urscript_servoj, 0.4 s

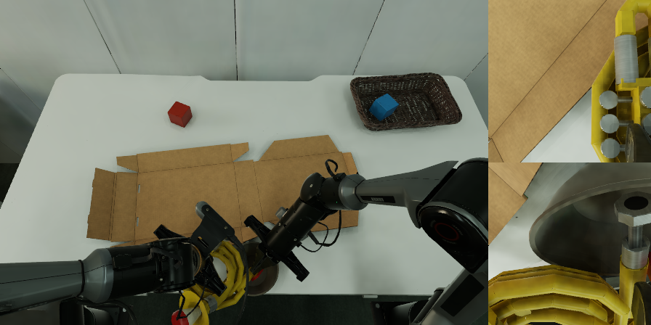R joints 41 109 -44 61 50 37, 110 -13 81, -46 53 -71, -74 -68 -3, 0. L joints -71 82 -37 19 47 -41, 124 112 126, 23 0 -97, -66 -74 -16, 14. Camera -1 17 750, 49 -1 -87, -2 -100 0
servoj([0.7137, 1.9095, -0.7758, 1.0676, 0.8734, 0.6436]) # right
rq_move(255) # right
servoj([-1.2333, 1.4379, -0.6502, 0.3386, 0.8151, -0.7227]) # left
rq_move(219) # left

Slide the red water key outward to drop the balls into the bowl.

servoj([0.7002, 1.8845, -0.7115, 1.0776, 0.8690, 0.6005]) # right
servoj([-1.2307, 1.4405, -0.6519, 0.3405, 0.8211, -0.7458]) # left
rq_move(255) # left
